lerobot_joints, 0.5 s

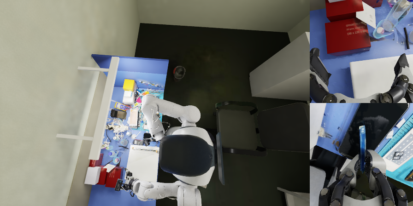R joints -148 84 120 -129 71 34 -8, 228 -97 60, 12 7 -99, 52 -86 0, 9. L joints 89 -84 -93 -126 79 -7 -64, 456 244 191, 80 -11 -59, -15 -99 -2, 121. Camera 212 -44 1329, 3 -30 -95, -100 -9 -1
{"right_j1.pos": -148.1, "right_j2.pos": 83.7, "right_j3.pos": 119.9, "right_j4.pos": -129.0, "right_j5.pos": 70.7, "right_j6.pos": 33.8, "right_j7.pos": -8.3, "right_grip.pos": 7, "left_j1.pos": 88.9, "left_j2.pos": -84.3, "left_j3.pos": -92.8, "left_j4.pos": -126.3, "left_j5.pos": 78.9, "left_j6.pos": -6.8, "left_j7.pos": -64.4, "left_grip.pos": 100}

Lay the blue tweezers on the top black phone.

{"right_j1.pos": -150.8, "right_j2.pos": 85.8, "right_j3.pos": 119.7, "right_j4.pos": -126.9, "right_j5.pos": 69.8, "right_j6.pos": 33.6, "right_j7.pos": -8.6, "right_grip.pos": 0, "left_j1.pos": 88.9, "left_j2.pos": -84.3, "left_j3.pos": -92.8, "left_j4.pos": -126.3, "left_j5.pos": 78.9, "left_j6.pos": -6.8, "left_j7.pos": -64.4, "left_grip.pos": 100}
